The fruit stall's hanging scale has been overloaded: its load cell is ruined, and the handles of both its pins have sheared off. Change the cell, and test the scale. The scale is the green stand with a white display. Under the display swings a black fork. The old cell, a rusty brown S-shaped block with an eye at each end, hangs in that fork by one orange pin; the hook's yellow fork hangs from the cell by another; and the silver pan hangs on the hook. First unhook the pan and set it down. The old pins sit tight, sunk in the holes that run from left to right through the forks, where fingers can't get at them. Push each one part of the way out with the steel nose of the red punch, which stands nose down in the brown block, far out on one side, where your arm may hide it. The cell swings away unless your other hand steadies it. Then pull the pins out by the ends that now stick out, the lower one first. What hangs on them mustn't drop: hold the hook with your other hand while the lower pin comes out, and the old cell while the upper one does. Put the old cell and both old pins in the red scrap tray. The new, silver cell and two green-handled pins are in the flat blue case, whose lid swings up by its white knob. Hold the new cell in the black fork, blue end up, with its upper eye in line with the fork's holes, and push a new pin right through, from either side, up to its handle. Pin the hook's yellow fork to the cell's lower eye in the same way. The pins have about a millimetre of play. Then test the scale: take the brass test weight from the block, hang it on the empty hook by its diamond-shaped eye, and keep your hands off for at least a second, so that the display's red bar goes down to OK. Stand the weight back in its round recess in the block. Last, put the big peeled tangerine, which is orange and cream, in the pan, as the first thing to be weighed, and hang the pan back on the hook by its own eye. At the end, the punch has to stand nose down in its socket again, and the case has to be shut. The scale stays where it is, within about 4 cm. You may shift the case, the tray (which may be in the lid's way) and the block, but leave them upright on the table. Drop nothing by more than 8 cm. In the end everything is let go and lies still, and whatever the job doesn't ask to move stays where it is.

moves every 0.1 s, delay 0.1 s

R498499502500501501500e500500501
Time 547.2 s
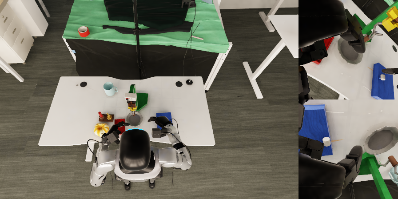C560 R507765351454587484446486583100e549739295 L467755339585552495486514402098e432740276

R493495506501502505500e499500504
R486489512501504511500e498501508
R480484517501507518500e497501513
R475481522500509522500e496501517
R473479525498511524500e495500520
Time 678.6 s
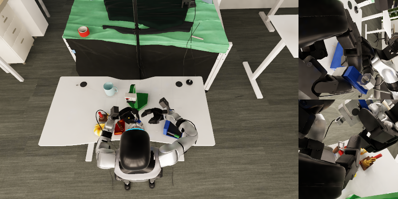C560 R497735357420484443442539571060e555714324 L483732351577509437437513424017e435738311

R519495503507511483505
R522499504507511482505
R523501504507511482505
R526505504507511482505 L496501511500493503490
R529508504508511481505 L492503521500486506490
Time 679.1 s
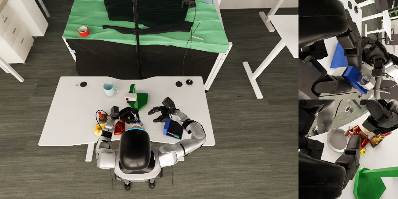C560 R506734358411512457465543583060e562705318 L483732352578509438437512423017e435737311

R532512504508511481505 L489504529500481508490
R534515504508511481505 L488505531500479509490
R537519505508511481505 L488505531500479509490
R538521506508511481505 L487505531500479509490
R527516504505508486505 L491502521500487507490
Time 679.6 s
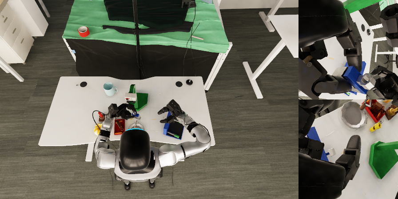C560 R520739360412539474490538592060e565700311 L478734363590517460459505409017e433736312

R528517504505508487505 L491502520500487507490
R533521504506509486505 L491503522500486507490
R532520503505508487505 L491503520501487507490
R534520505506508486500 L492502519501487506490
R536523505506509485500 L492501519501487506490
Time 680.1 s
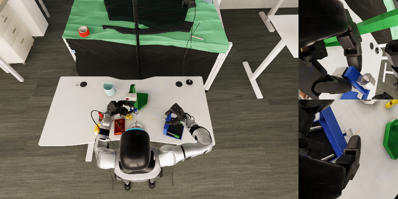C560 R530746362418555487505530595061e566700309 L475736371594524478477501403017e433735314

R537524504505509485500 L492500519501488506490
R536525504505508485500 L495495513501492504490
R537526505505508485500 L497491507501495503490
R539528504505508485500 L498488504501497502490
R541529504505508485500 L499490503
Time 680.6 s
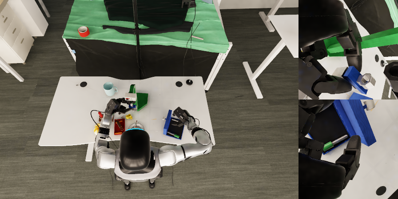C560 R542756365428569501520520596061e566703308 L473735376595529489489499401017e433735315

R541529504504508485500 L498494503
R540528503504508486500 L498497502
R532520501502506489500 L498497502
R529517500502505490500 L498497503
R526516499501505491500 L498498502
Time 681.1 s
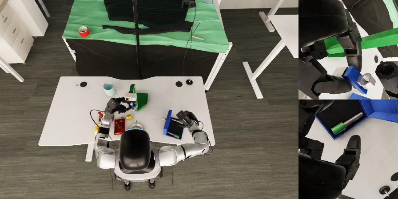C560 R554767368439578512531510594061e565710310 L473734376595530490490499401017e433734316

R525516498501504491500 L499499501
R523514498501504491500
R521512497500503492500
R519510496499503493500
R518509496499503494500
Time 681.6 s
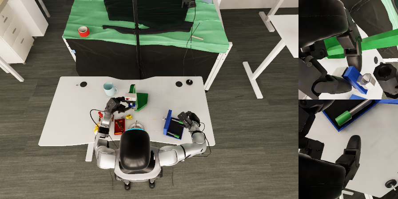C560 R559772369445582518536504593061e563714311 L472733377595531491490500400017e433734316

R516509495499502494500
R516509495499502494500
R516509495499502494500
R514507495499502495500
R512505494499501496500
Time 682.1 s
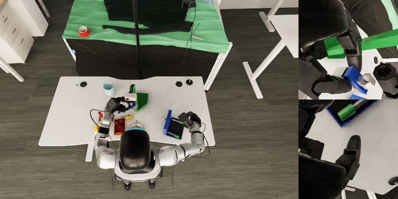C560 R562774370448583520538501593061e562717312 L472733377595531491490500400017e433734316

R510504494498501496500
R509504494498501496500
R509504494498501496500
R508503494498501497500
R507502495498501497500
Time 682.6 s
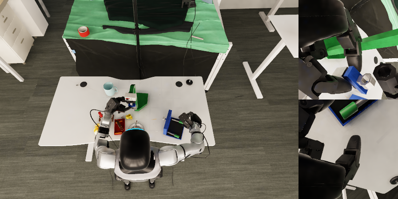C560 R563775369449584520538501592061e562717312 L472733377595531491490500400017e433734316

R505502497
R504501498
R502500499
hold
hold
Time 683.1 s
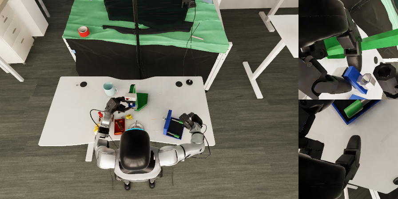C560 R565775369451585520539501592061e562717311 L472733377595531491490500400017e433734316

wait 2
R496508502500500500473
R493513503500500500473
R493515504500500500481
R496508504501499500492
R497506504
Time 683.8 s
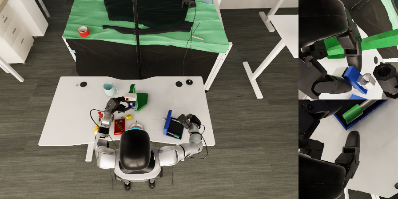C560 R563780369451585519539502592039e560720313 L472733377595531491490500400017e433734316

R496506504
R494507504
R495506503
R495506503
R495506504
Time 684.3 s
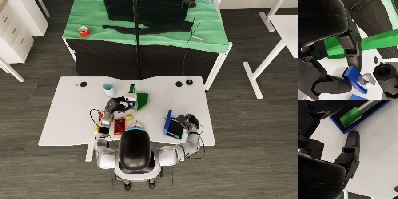C560 R561783370451585519539502592038e557723314 L472733377595531491490500400017e433734316

R496505503
R498502502
R498500502
R497500502
R497500502
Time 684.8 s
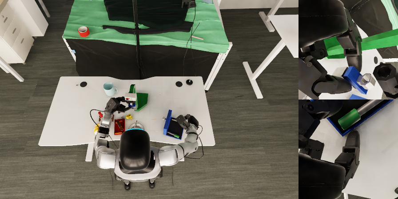C560 R561784370452585520539501592038e556725315 L472733377595531491490500400017e433734316

R497500502
R497500501
hold
hold
hold
